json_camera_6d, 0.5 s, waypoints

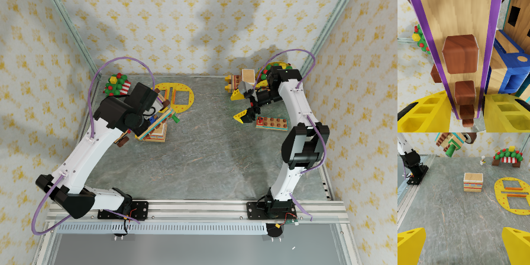R 142 -98 850, -89 27 37, -5 -86 51, 86. L -222 -49 788, -19 -6 98, 64 74 18, 31. Camera 954, 1 -49 -87
{"right": {"position": [0.142, -0.098, 0.850], "rotation": [-0.453, -0.434, -0.778, -0.047, -0.860, 0.507], "gripper": 0.086}, "left": {"position": [-0.222, -0.049, 0.788], "rotation": [0.740, -0.665, 0.101, 0.645, 0.744, 0.175], "gripper": 0.031}}

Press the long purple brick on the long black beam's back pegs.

{"right": {"position": [0.142, -0.098, 0.850], "rotation": [-0.453, -0.434, -0.779, -0.046, -0.861, 0.506], "gripper": 0.086}, "left": {"position": [-0.273, 0.000, 0.830], "rotation": [0.908, -0.251, 0.336, 0.309, 0.942, -0.133], "gripper": 0.000}}
